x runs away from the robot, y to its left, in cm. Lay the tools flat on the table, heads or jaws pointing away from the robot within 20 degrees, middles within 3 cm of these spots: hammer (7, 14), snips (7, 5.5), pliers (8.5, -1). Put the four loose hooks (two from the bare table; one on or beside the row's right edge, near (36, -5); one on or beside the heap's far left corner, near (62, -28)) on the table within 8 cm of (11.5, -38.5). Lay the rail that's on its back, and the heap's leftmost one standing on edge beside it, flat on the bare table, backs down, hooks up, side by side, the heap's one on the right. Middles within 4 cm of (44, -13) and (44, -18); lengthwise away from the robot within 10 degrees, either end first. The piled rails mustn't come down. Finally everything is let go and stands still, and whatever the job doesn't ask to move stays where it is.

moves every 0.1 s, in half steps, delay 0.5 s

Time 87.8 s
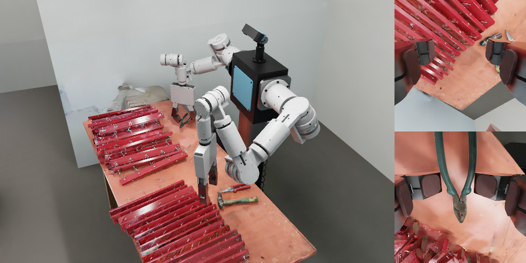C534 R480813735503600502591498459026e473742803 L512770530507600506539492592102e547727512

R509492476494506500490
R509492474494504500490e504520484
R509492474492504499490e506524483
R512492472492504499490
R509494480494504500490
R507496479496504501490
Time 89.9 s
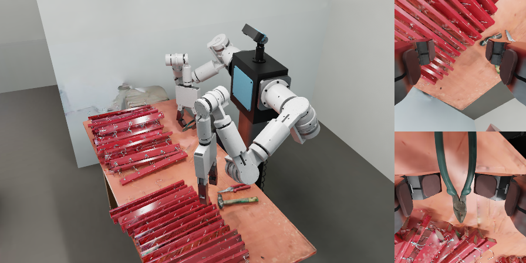C534 R488808712504599489583491444026e473755780 L512770530507600506539492592102e547727512

R510500478500504500490e505512462
R512500472500506500490
R510500472500504500490
R510502472500504500490
R512502472501506498490
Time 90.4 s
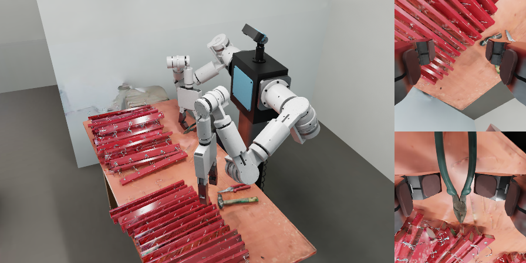C534 R491808705504599488579490440026e473757772 L512770530507600506539492592102e547727512

R512500472501506498490
R510500472500506500490e510508461
R508500477e512510468
R513500477501504498490
R511502476
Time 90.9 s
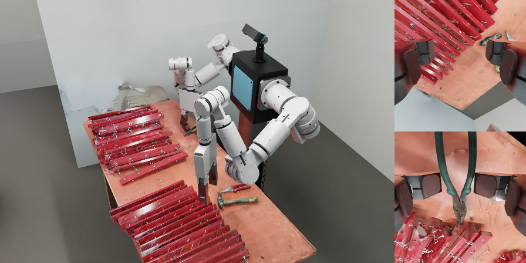C534 R494808699504599488576489436026e474758763 L512770530507600506539492592102e547727512

R510502472500504500490
R509500474500506500490
R512500472500506500490
R512500472500506500490
R512500472501504498490
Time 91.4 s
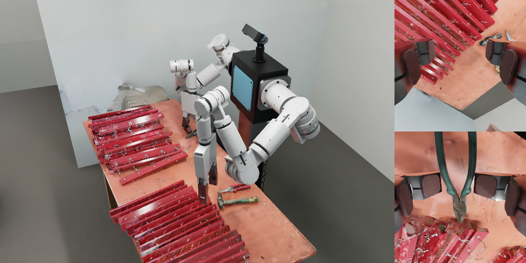C534 R496809692504599488573489432026e475759755 L512770530507600506539492592102e547727512

R508500477501504498490
R507502479500504500490e513508475
R509502476500506500490e516508472
R515500471
R512500472500504500490
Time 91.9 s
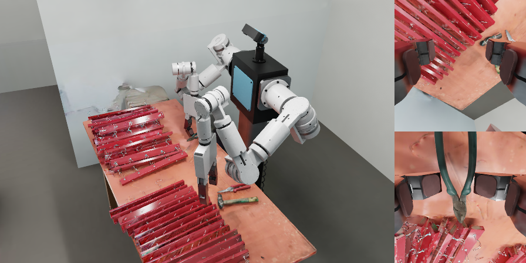C534 R499809685504599489569489428026e477759748 L512770530507600506539492592102e547727512

R510500472500506500490
R510500472501506498490
R512500472501506498490
R509500480
R507502479498504499490
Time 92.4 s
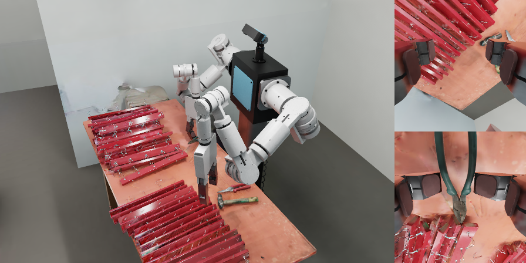C534 R501809679504599488565489425026e479760742 L512770530507600506539492592102e547727512

R509502476498506499490
R512500472500506500490
R512500472501506498490e496486482
R510500472e495484485
R507500475500506500490
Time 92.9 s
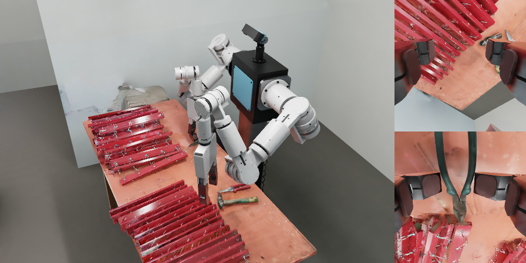C534 R503809673504599489561488422026e481759736 L512770530507600506539492592102e547727512

R509502474500506500490
R510502478500504500490
R509500480500504500490
R509500476499506497490e495488490
R510500472499506497490e493486491
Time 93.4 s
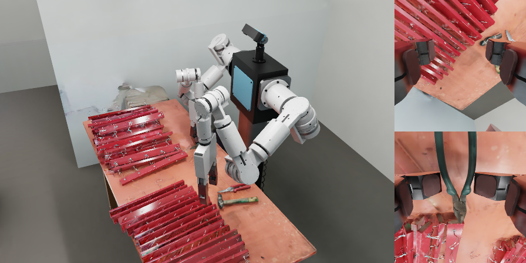C534 R506810666505599488557488419026e481757732 L512770530507600506539492592102e547727512

R507500475498506499490
R509500476
R511500474499504497490
R510500472499506497490
R508500477
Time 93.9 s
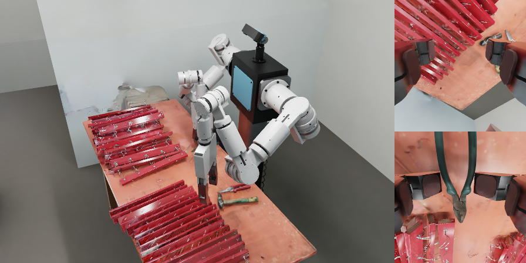C534 R509810659505599487552486416026e483756727 L512770530507600506539492592102e547727512

R510500478500504500490e495486492
R509500476498506499490e493484491
R507502475498506499490
R509502474499506497490
R511500474499506497490
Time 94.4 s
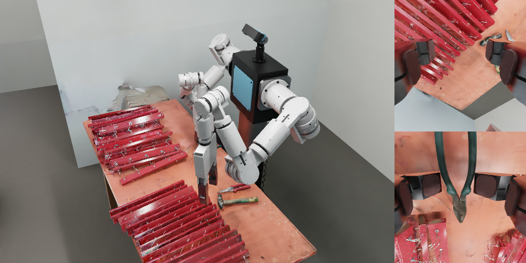C534 R511810653506599486548485414026e484754724 L512770530507600506539492592102e547727512

R509500474498506499490
R510500472498506499490e498484487
R510500478e493484489
R505500481500504500490
R509500476499506497490
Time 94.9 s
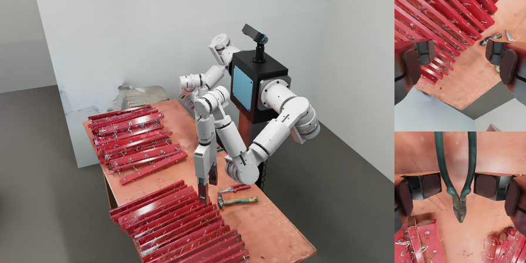C534 R513810646506599484543483411026e484752721 L512770530507600506539492592102e547727512

R511500474
R511500474498506499490
R510500472498506499490
R510500472499506497490e498484487
R511500474499506497490e496482488
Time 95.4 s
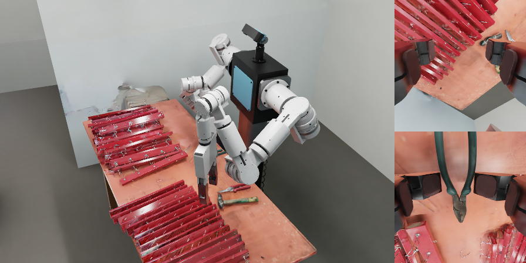C534 R516810640507598483538482410026e485750718 L512770530507600506539492592102e547727512

R505500481
R507500479500502500490
R509500476498502499490
R510498472496502499490
R511500474
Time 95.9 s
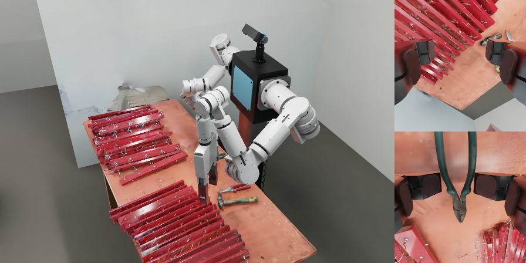C534 R518810632507598481533479408026e486748714 L512770530507600506539492592102e547727512

R511500474496502499490
R511500474e495490496
R509500474496502499490e494486494
R506498479
R507498479496500499490
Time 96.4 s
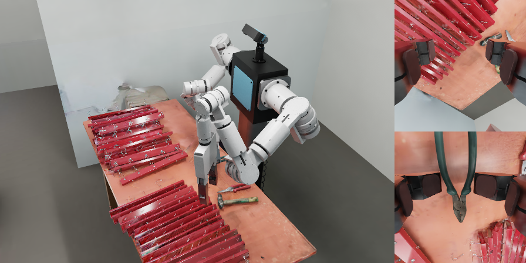C534 R521810626508597479531478408026e487747711 L512770530507600506539492592102e547727512

R509498476
R509500474496500499490
R509498474
R509500474496500499490
R505500474496500499490e497492497
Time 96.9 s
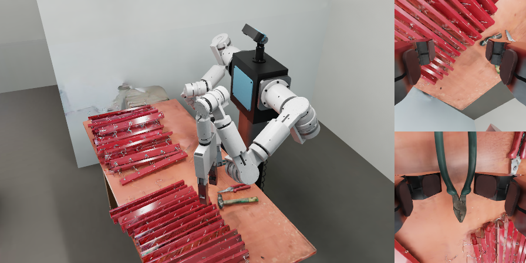C534 R523810620508597476529474408026e488745710 L512770530507600506539492592102e547727512

R509498476496500499490
R505498481
R505502481496500499490
R506504479e502502501
R507504479496500499490
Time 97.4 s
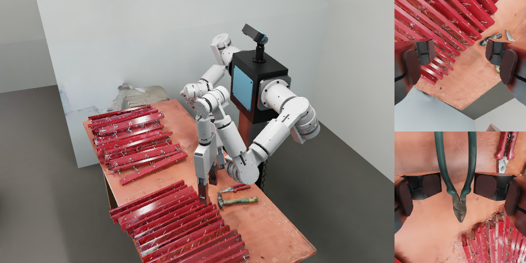C534 R526809613510596473529471409026e487742708 L512770530507600506539492592102e547727512

R505504481e503500499
R506504483496500499490
R505504487e503502499
R505502487
R505502487498500499490
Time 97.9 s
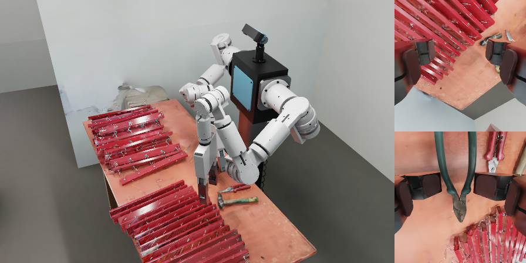C534 R528810607511595470529468410025e486739707 L512770530507600506539492592102e547727512

R500502489e502504501
R503502491
R505502493498500499490
R499504496e506512502
R501508498e508516501
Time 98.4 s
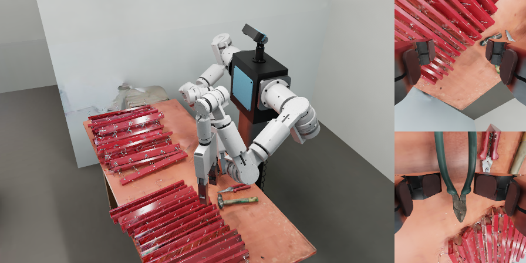C534 R530811603512594467529465411025e485737707 L512770530507600506539492592102e547727512

R503506497
R501506498
R500506500
R500506500
R501506498
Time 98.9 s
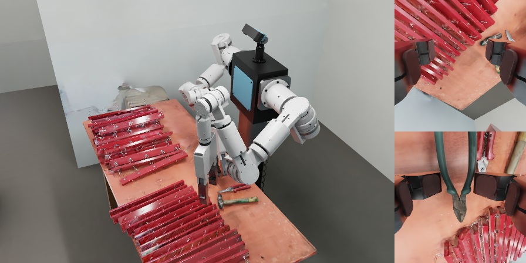C534 R530811600512593466528464411025e485737706 L512770530507600506539492592102e547727512

R501506498
R500506500
R500504500
R500504500
R501504498
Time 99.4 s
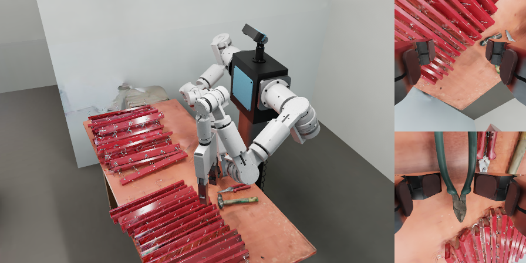C534 R530812600512593466528464411025e486738707 L512770530507600506539492592102e547727512

R501504498
R500502500500500500514
hold
R500498500500500500520
hold
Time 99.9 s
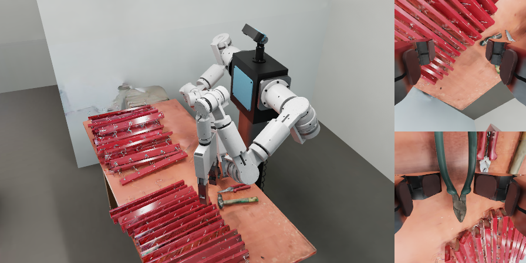C534 R531813600513593466528464411025e486739707 L512770530507600506539492592102e547727512

R500498500500500500518
R500496500500500500518
R500498500500500500523
R500498500500500500517
R500498500500500500506
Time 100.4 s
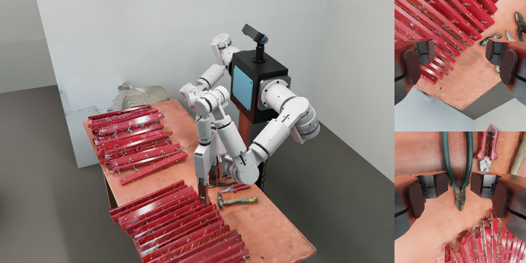C534 R531814600513593466528464411040e486739707 L512770530507600506539492592102e547727512

hold
hold
hold
hold
hold
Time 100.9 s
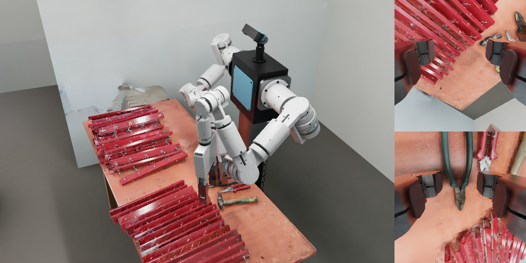C534 R531814600512593466528464411075e486739707 L512770530507600506539492592102e547727512

hold
hold
R497472509 L458514517497510503492
R494444517 L416528533494518506492
R483440511499506497500 L402534541494520506500e475480516
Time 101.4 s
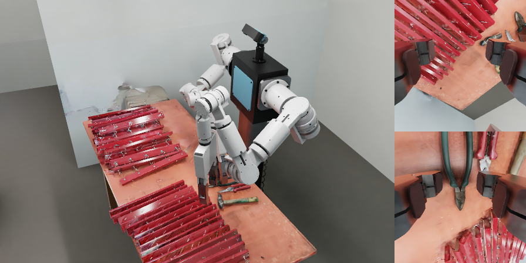C534 R530814600512593466528464411074e486738707 L512770530507600506539492592102e547727513

R473448503498510495500 L403534539494522506493e474478520
R464466493498516489500e493512514 L404532536494520506489
R455478488497524484500e494526521 L403532539494520506494
R454484486496526482500 L402534541494522506492
R450484484495526483500 L402534541494522506500
R450486484495526483495 L403532539494520506500e463492561
R452486485495526483495 L403532539494520506493e464492566
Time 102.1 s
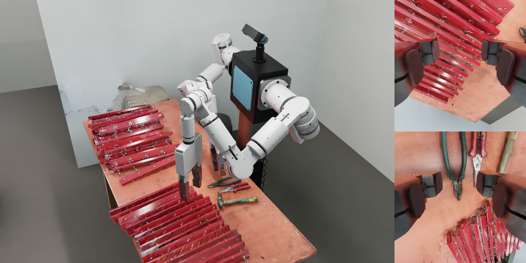C534 R527802602514592464523462410074e483735708 L490777539502600500554499584086e541724518

R450488486497526484500 L403534546494520506491
R448488485497526484500 L404534542494520506500
R450490484496526482500 L402532541494522506490
R450492486496526482500 L403532539494522506500
R449494488498526482500 L403532539493520508500e473468582
